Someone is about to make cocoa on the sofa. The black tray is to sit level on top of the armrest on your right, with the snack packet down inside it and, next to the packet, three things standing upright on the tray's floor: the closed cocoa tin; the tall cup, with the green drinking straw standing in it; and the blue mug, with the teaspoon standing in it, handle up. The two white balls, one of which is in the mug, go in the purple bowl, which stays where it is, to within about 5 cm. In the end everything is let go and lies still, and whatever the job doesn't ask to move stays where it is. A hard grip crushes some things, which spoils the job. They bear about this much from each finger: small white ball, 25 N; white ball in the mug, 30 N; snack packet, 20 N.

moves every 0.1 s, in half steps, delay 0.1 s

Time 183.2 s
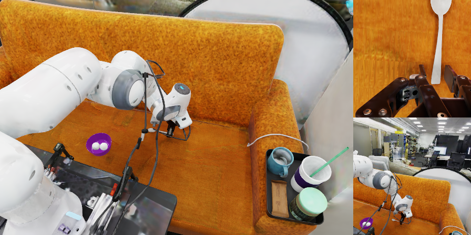C553 R486767426483599501519502598032e449615366

R500516504
R500518506
R500520506
R500522506504498498500
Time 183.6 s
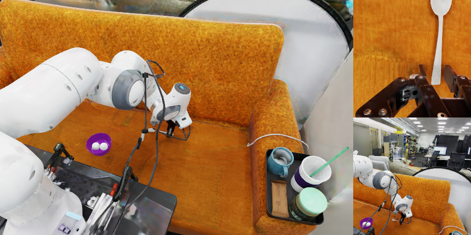C553 R486767426482598501519502598032e449615366

R500500500500500500500
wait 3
R500502504502500500500
R502502506504498498500
R500502506504498498468
R500502506504498498468
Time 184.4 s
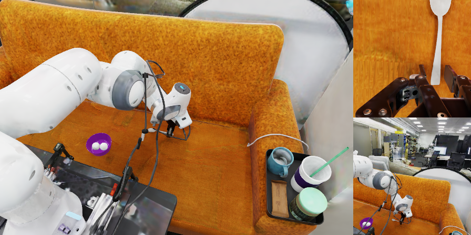C553 R486767426482598501519502598030e449615366

R502502506504498498471
R502502506504498498481
R500504504504498498489
R498508500
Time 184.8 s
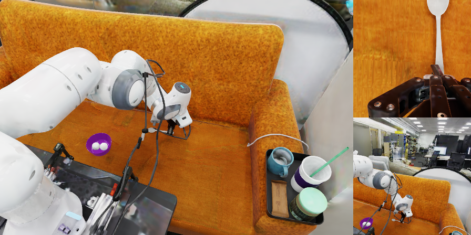C553 R486767427483598501519502598000e449615366

R498508502
R498506502
hold
hold
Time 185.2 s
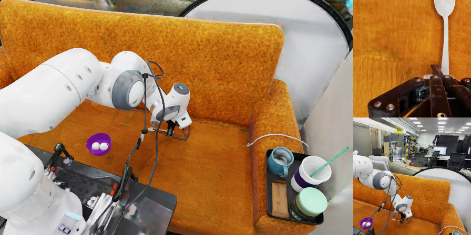C553 R486768427483599502518501598000e448616366

hold
hold
hold
R500492500498500502500
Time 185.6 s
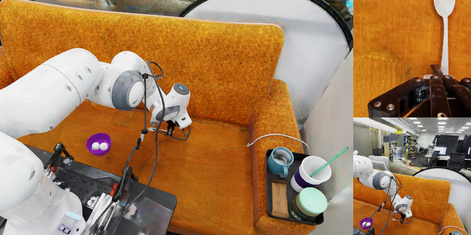C553 R486768427483599503518500598000e448616366

R500484500498498502500
R502482504496496502529
R502478506494494502529
R501480510492492503526
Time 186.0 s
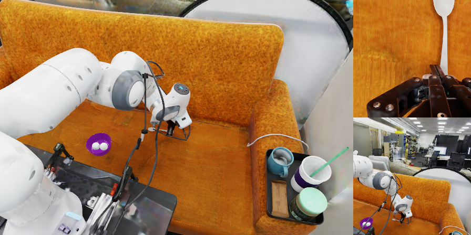C553 R486767428483599503517500599012e448615366

R499484512492490503516
R503488512490488501507
R505494512488488499500
R505498510488488499500
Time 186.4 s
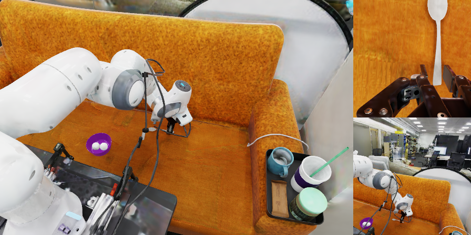C553 R485765430481598502514501599029e448615366

R505504510488490497500
R506510506490492497500
R506514502490496495500
R506516500490498495500
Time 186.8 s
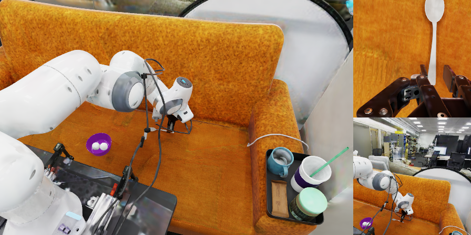C553 R485765432480598499510503599029e448618365

R506516498490498495500
R506514498490500495500
R506514498490500495500
R506512498490500495500
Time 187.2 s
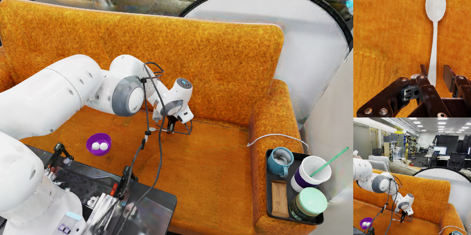C553 R485767432480598499509503600029e448621364

R506510498492500495500
R506508500494502498500
R508508501494504498500
R510506503496504498500
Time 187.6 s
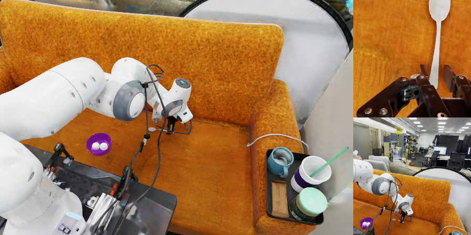C553 R485768431481598497507505600029e449622363

R508506505496504498500
R508506505496504498500
R506506504494504496500
R502506502494504498500
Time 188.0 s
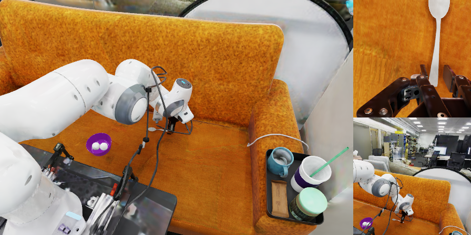C553 R486768431481598497508505600029e450622362

R496510496
R493516487
R490522477494500504500
R488524473494500506500
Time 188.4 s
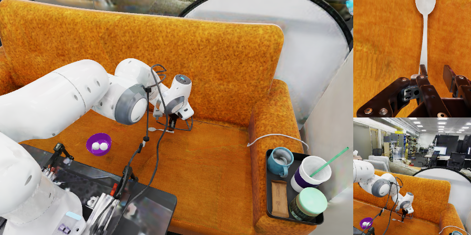C553 R488766435484599498510504599029e450622362

R486526473494498506500
R486524475494498504500
R486524477496498504500
R485522481
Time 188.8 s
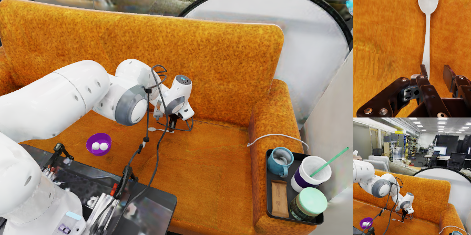C553 R488766434483599497509505599029e450623361

R487522481
R489520481
R489520481
R491518483
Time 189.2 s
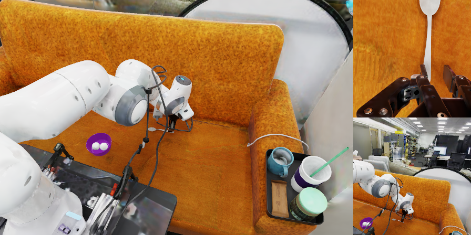C553 R487767433483598497509505599029e450623361

R491516485
R491516485
R493516485
R493514487
R493514487
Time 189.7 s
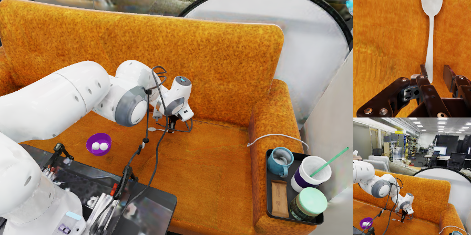C553 R487767433483598496509505599029e450623361

R493512489
R495512490
R495510492
R497508492
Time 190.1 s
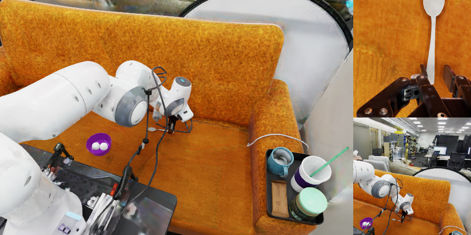C553 R486768432482598496509506599029e450624361

R496508494
R496506494
R496506496
R498506496
R498504498
R498504498
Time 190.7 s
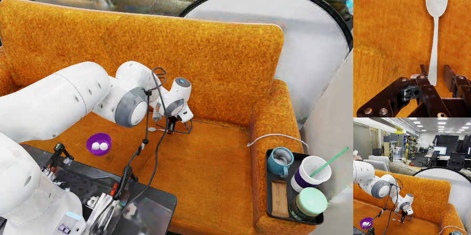C553 R486768432482598496509506599029e450624361

hold
R498502498502500500500
R498504498506500500500
R498502498506500500500
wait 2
R498504498
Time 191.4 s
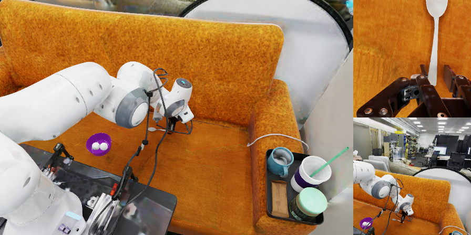C553 R486768432481598497509505600029e451624361

R498504498
R498504498
R498504498
R498504498
R498504498
R498504498
R498502498
R498500498
R498500498502500496471
R498500498502500496471
R500494500504500496474
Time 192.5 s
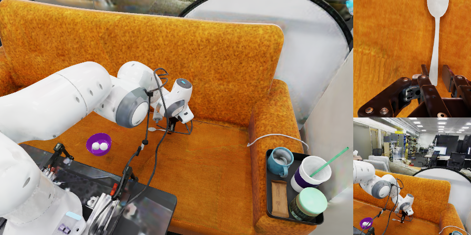C553 R486768431480598496509505599021e451623361

R499494508506500494484
R500500500500500500500
hold
R500498500
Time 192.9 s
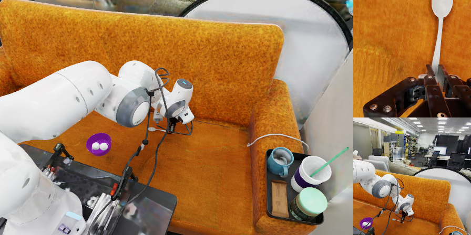C553 R486768430480598496509506599012e452622361

R500496500500500500514
R500494500
R500492500
R504484502500500500492
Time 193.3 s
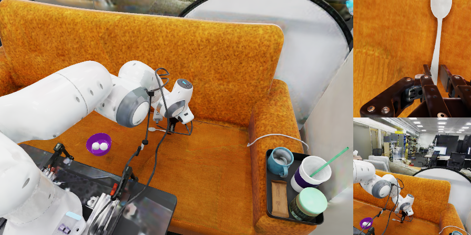C553 R485768430479598496509506599026e452622361

R506484502500500500486
R508468503500500498489
R509466513
R513456517
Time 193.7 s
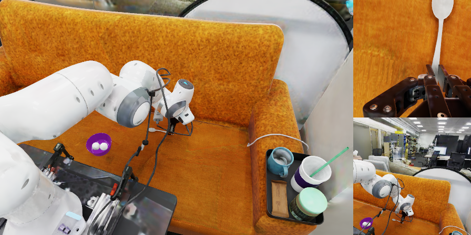C553 R485768428478597495509507599012e453622360

R513452519
R516442523
R518434527
R518434527e509436521
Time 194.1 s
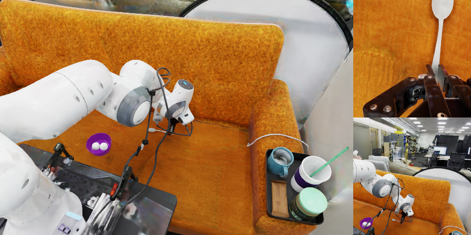C553 R485768428478597495509507599012e453621361

R520434528
R520434528e509438521
R520434530
R520436528e509438521
R520434530502498494500
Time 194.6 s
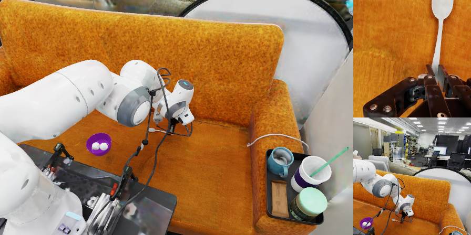C553 R485768428477597495510507599012e453621361

R522436532502498494500e507440521
R522434532502498494500
R522436532502498494500e507440521
R522434532502496494500
R524436532502496494500e507442521
R524434534502496494500
R524436532502496494500e504442522
R524434534503496492500
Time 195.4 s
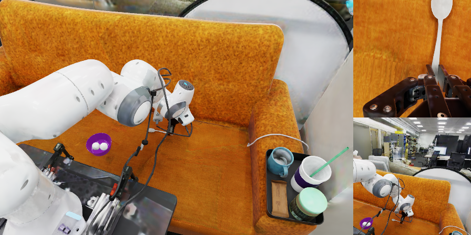C553 R484768427476597495510508599012e454621361

R524436534503496492500e504442522
R524436534503496492500
R524436534503496492500e502442522
R526436534503496492500
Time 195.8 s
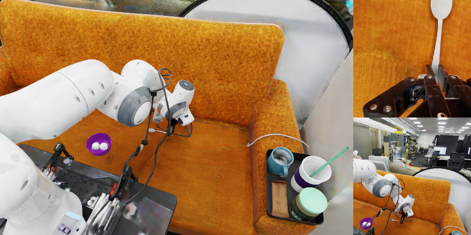C553 R484768427476597495510507599012e454620360

R526436534503496492500e502444522
R525436536503496492500
R525436536503496492500e500444524
R525436536503496490500
R525436536503496490500e500444524
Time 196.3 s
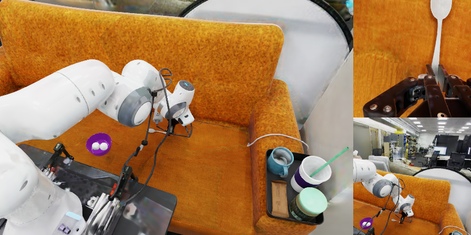C553 R484768427476597495510507599012e454620360

R527436536503496490500
R527436536503498490500e498446524
R527436538503498490500
R529436538503498490500
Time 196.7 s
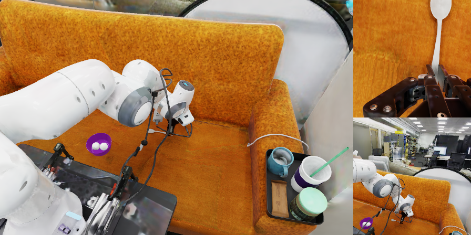C553 R484768427476597495509508599012e454620360

R529436538503498490500e496446524
R529436540503498490500
R529436540503498490500e496448526
R529436540503498490500e494448526
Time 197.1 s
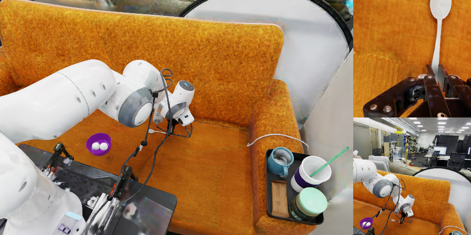C553 R484768427475597495509508599012e455620360

R529436540503498490500
R529436540503498490500
R529436540503498490500
R529436540503498490500
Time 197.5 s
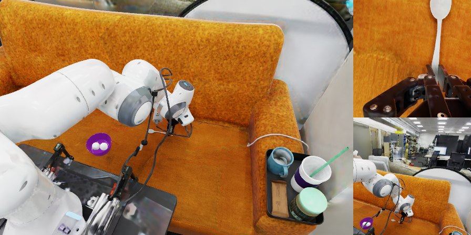C553 R484768427476597495509508599012e454620360

R529436540503498490500
R529432540503498490487
R529428540503500492487
R529420540505500492488
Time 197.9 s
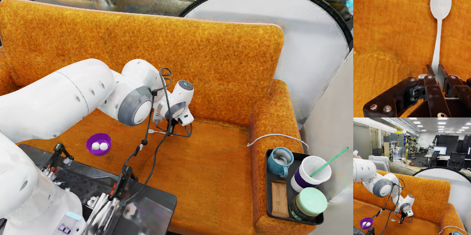C553 R483768426476597494509508599012e454620361

R500500500500500500490
hold
R504490504
R505482508
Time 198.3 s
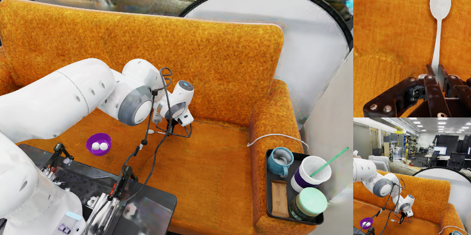C553 R483767426475597494509508599012e454619361

R509472511
R511464513
R513454517
R516444521
R518436525
R522426528
R528418534
R529408538
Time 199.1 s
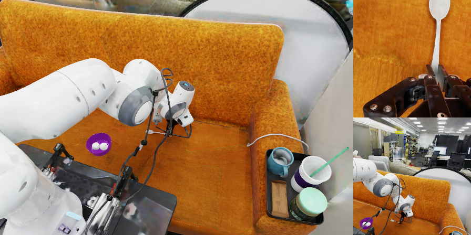C553 R482767425473596494510509599012e455619360

R537400547502498494490
R541392549502498494490
R544392553505498492490e510414523
R546392556505496490490
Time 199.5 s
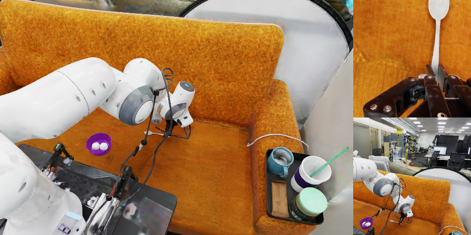C553 R480767423471595491510512599012e456618360

R554394562507498488490
R559394569509498487490
R563394573509498487490e507424521
R563396573509496485490
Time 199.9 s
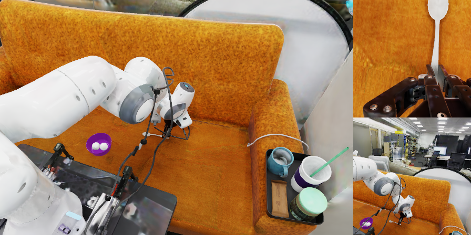C553 R479767422469595491510513599012e456617361

R565396575509496485490
R565396575509496485490
R565396575509496485490
R565396575509496485490
R565396575509496485490
R565396575509496485490
R565396575509496485490
R565396575509496485490
R565396575509496485490
R565396575509496485490
R565396575509496485490
R565396575509496485490
R565396575509496485490
R565396575509496485490
R565396575509496485490
R500500500500500500490
hold
R504490504
R506480506
